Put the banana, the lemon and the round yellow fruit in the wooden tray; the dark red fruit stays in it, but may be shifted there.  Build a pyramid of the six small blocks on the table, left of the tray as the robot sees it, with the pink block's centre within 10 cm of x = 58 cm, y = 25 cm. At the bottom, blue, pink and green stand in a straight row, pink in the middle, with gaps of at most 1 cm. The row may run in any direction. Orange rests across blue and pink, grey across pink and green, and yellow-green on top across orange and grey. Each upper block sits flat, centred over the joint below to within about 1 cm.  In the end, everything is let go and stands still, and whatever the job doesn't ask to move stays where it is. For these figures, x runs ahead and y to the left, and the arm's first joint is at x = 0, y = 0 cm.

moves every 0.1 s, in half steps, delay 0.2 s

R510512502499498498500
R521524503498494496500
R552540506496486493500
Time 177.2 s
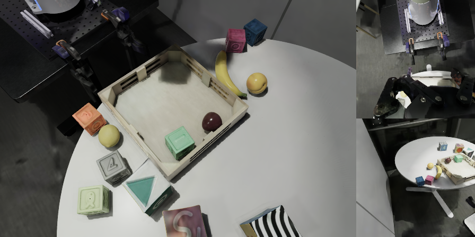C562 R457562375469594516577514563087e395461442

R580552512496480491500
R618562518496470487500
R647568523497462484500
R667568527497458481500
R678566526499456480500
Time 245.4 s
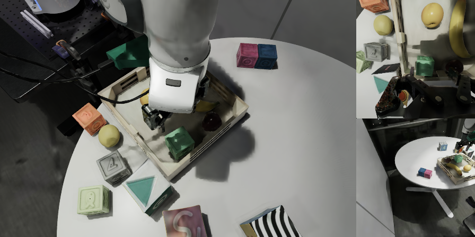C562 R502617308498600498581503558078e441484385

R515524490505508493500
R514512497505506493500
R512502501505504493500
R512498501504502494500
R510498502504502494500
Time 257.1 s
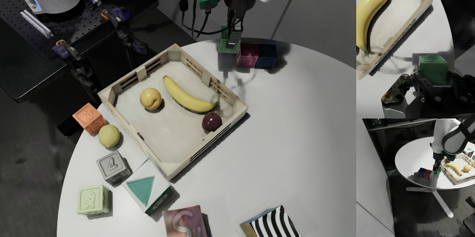C562 R541624380500600501507499600052e454483401

R504520494
R504520494
R505522491
R505518493
R505520493
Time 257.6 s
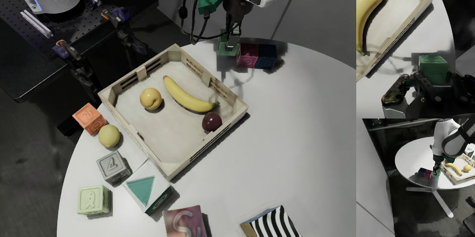C562 R540627380500600501507499600052e455485400

R507522492
R509520491
R512520492
R514522493
R516518492
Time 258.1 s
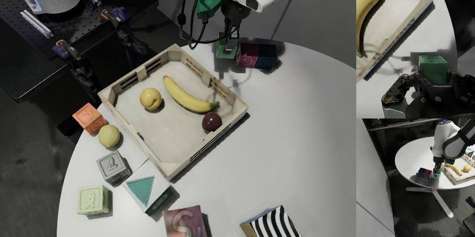C562 R540630380500600502507498600052e456486399

R518520491
R518522491
R518520491
R518522491
R519522493
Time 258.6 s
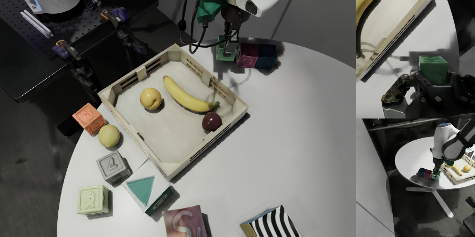C562 R540633380501600502507498600052e457488398

R518520491
R516522492
R514522493
R513522491
R512520492
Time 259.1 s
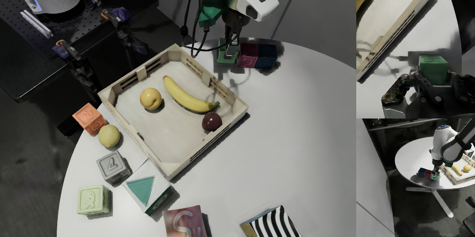C562 R541635380501600502507498600052e459490398

R513518491
R512516492
R512512492
R512510492
R512508492
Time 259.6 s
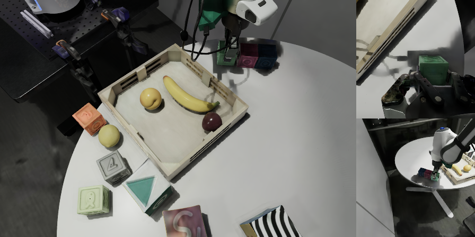C562 R541638380501600502507498600052e460491397

R512506492
R512506492
R512506492
R510506493
R504506496
R501506497
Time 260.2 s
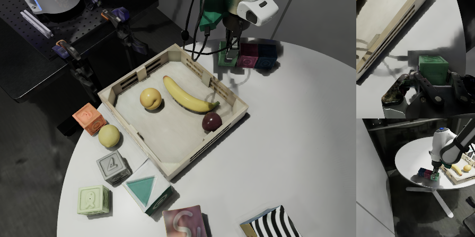C562 R543638379501600501508499600052e461492397

R497506499
R496504500
R496504500
R496504500
R496504500
R496504500
R496504500
R496504500
R496504500499500503535
R496504500499500503535
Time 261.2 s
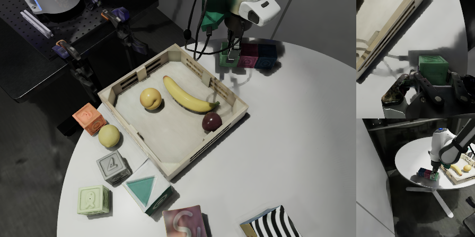C562 R544638379501600500509500600052e462493398

R496504500501500502535
R496502500501500502527
R497496499500500500513
R499492498
R499490498
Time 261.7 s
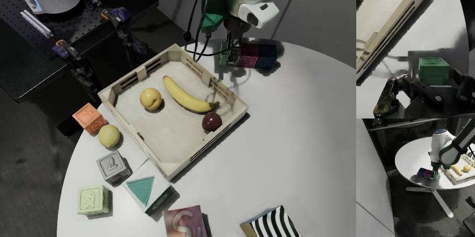C562 R543640379500600500509500600087e462493398

R500488500
R500488500
R500488500
R500490500
R500490500
R498474501
R498458501
R498424501
R494394501
R458378469501510502500
R423378438503522501500
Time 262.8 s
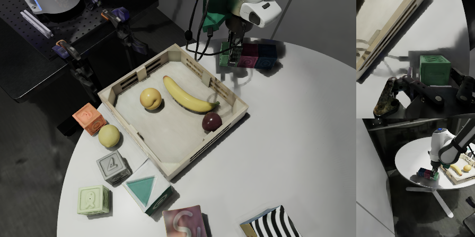C562 R544637378500600499509501600087e461492398

R386402409504532500500
R362426396506536499500
R352450394506538499500
R353462396506538499500
R361468399505538497500
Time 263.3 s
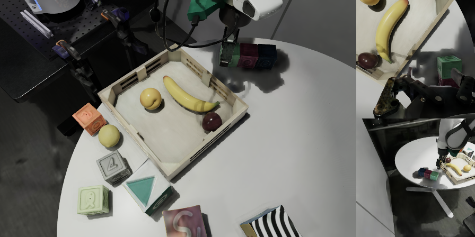C562 R531622359499600498527502596087e450482397

R368472400504536496500
R374474399504536494500
R376476398503536492500
R378478397503536492500
R380478396503536492500
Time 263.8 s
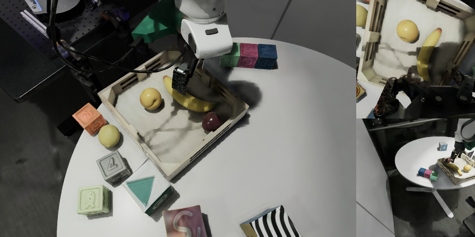C562 R506620335496600499551502586087e440479392

R382480396503536492500
R387482393500536491500
R392484390500536491500
R395490387501536493500
R408500396503534492500
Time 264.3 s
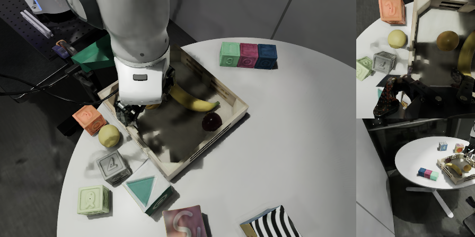C562 R482619312497600499571503570087e433479386

R420510406505530491500
R441518426505524493500
R457522441505518493500
R477522462505510493500
R491518478505506493500
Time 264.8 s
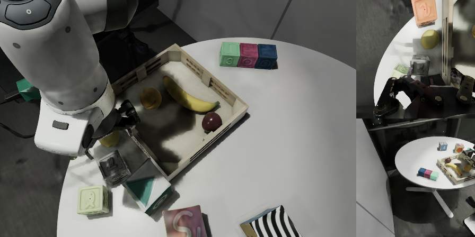C562 R466620295497600498583503556087e429481380

R502510490505502493500
R506502499504500494500
R507496501504500494500
R506494504504500494500
R506492504503500492500
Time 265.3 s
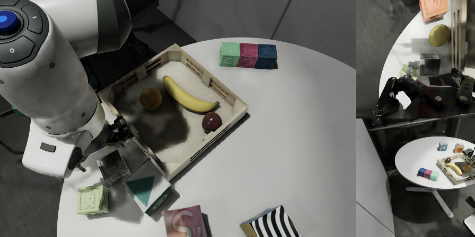C562 R463624291497600499585503552087e429485376

R507494505504500494500
R507494505504500494500
R507494505504500494500
R507494505504500494500
R507494505504500494500
R504494504504498494500
R502494504
R501494502
R499494503
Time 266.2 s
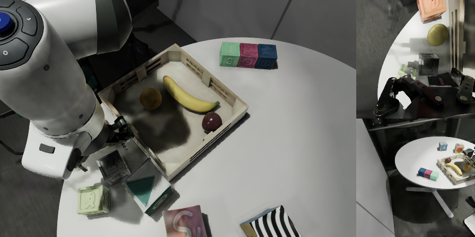C562 R464623291499600500585501552087e429485376

R499494503
R499494503
R499496503
R499496503
R499496503
R499496503
R499496503
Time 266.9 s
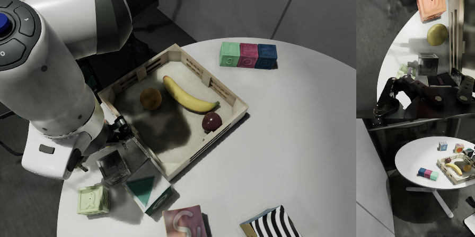C562 R464623291500600500585500552087e429485376

R497496504
R496496502
R499496503
R499496503
R500496504
R500496504
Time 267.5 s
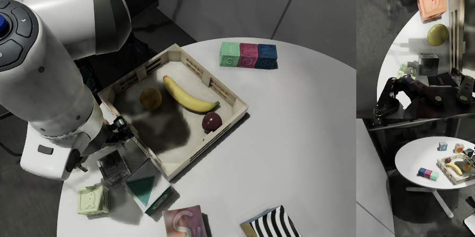C562 R463623291500600500585500553087e429485376

R503508501
R505520497
R505538497
R504554496
R505550493
R505552488
R506546486
R507542488
R507538488
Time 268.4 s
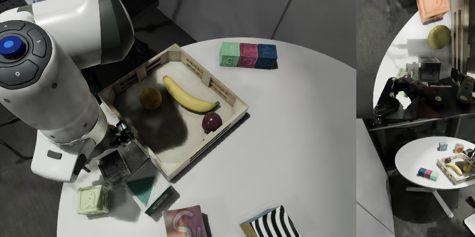C562 R463629292499600502585500553087e430488373

R507534488
R507532488
R507532488
R507532488
R507528488
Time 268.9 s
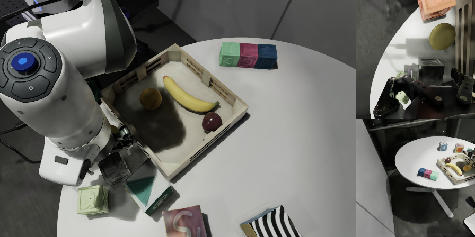C562 R463635292499600502585500553087e431491371

R508522489
R508516489
R506512490
R506510490
R506510490
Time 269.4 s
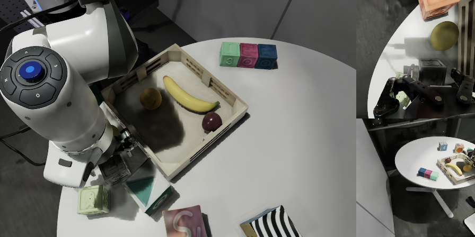C562 R463637292499600502585500553087e432493370

R506510490
R506510490
R504510494
R502508495
R501506497
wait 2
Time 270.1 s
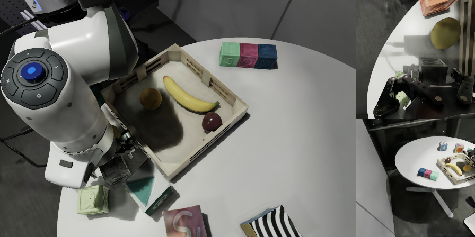C562 R464638291500600501585500552087e432493369

hold
hold
R502500499500500500460
R500500500500500500460
R500500500500500500460
R500500500500500500460
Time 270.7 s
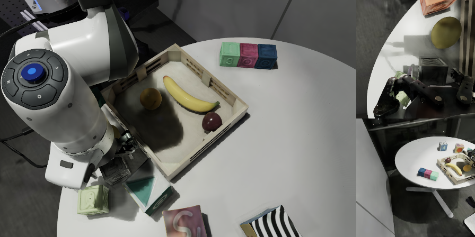C562 R464638290500600501585500552069e432494369

R500500500500500500460
R498500501500500500460
R498500501500500500460
hold
hold
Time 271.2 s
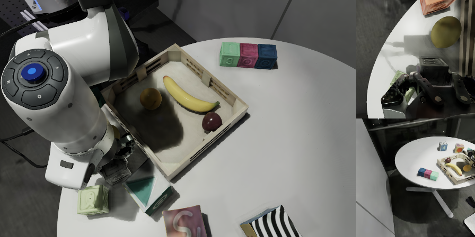C562 R464638290500600500585500552054e432493370

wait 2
R500486500
R501472502
R503442505
R507412510
R525380537501492502490
R543360564503486501490
R569364604504476503490
R587378636503468505490
R597408657501462506490
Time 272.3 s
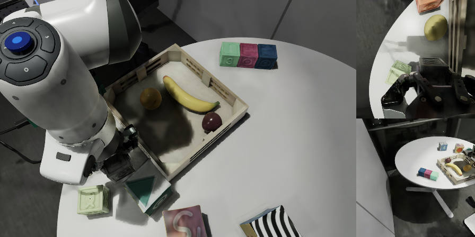C562 R470625291502600499583498556054e431487375

R600432662500458509490
R595454661500458509490
R592468655498458510490
R590478647498458510490
R593484644495458509490
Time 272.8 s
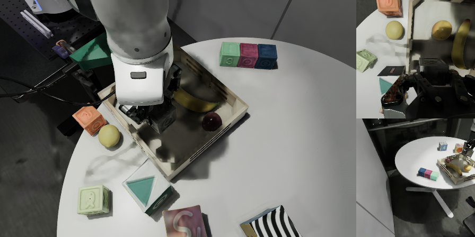C562 R497612319504600501565496575054e434477390

R596488640495458509490
R597492637495460507490
R599494634495460507490
R600500631495462507490
R605506627493462508490
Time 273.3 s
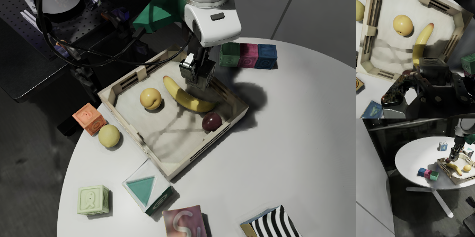C562 R520612346503600503541496591054e440476397

R611514621493464508490
R604520607495468507490
R597526593495470507490
R575528566495478507490
R559530547493482508490
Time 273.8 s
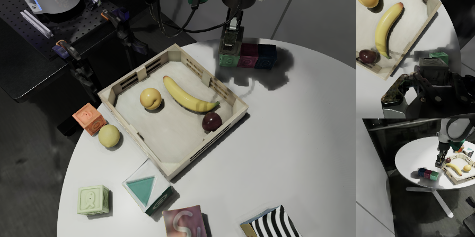C562 R541613372503600503517497598054e448479401

R537528524493490508490
R523524511493494508490
R509514500493498508490
R502506495492500506490
R496500493492502506490
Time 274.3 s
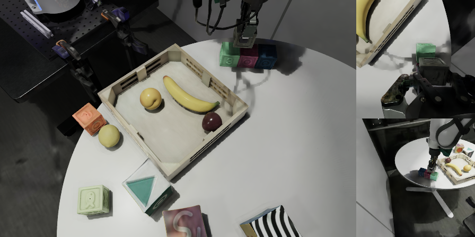C562 R549618380503600503508496600054e455484401

R494498492492502506490
R495498494492502506490
R495498494492502506490
R495498494492502506490
R495498494492502506490
R495498494492502506490
R496498496494502505490
R496498497496502504490
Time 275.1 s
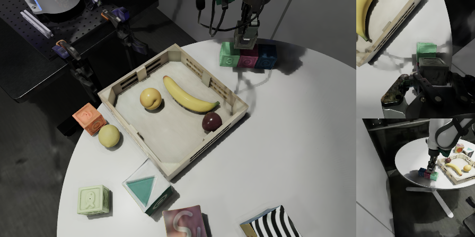C562 R549619379502600502507498600054e455485401

R496498497
R497500495
R497500495
R497500495
R496500496
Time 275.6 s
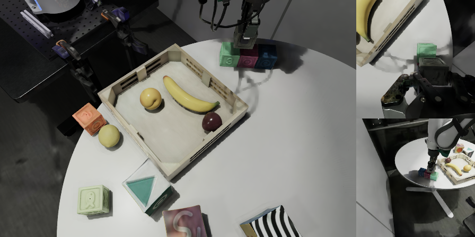C562 R549618379500600501508499600054e456485401

R496500496
R496500497
hold
hold
hold
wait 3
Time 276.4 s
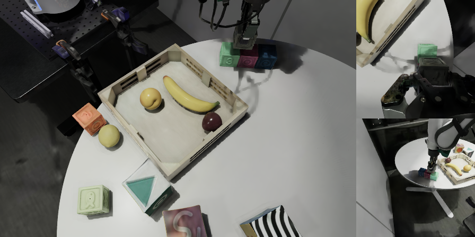C562 R549619379500600500508500600054e456485401

R499504498
R499510498
R499512498
R500518500
R501522502
R503520501
R505522502
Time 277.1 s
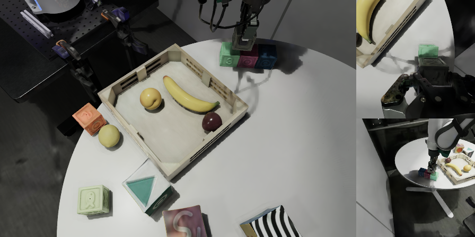C562 R548620378499600500508500600054e456485401

R507524501
R509520500
R511522499
R513522498
R513520498
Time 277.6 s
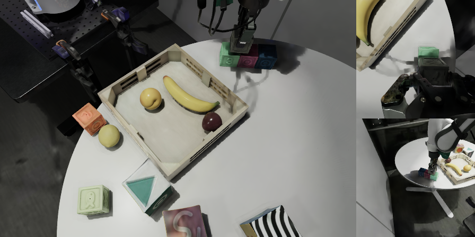C562 R547622379498600500508500600054e457486401

R513520498
R512520501
R512518501
R512514501
R512512501
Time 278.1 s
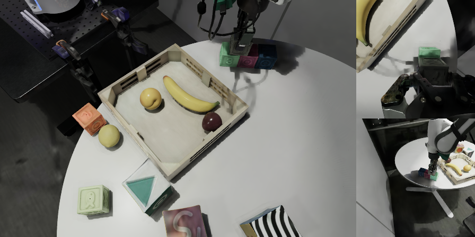C562 R548625378498600500508500600054e458487400

R512512501
R511512499
R509512500
R504510500
R503510501
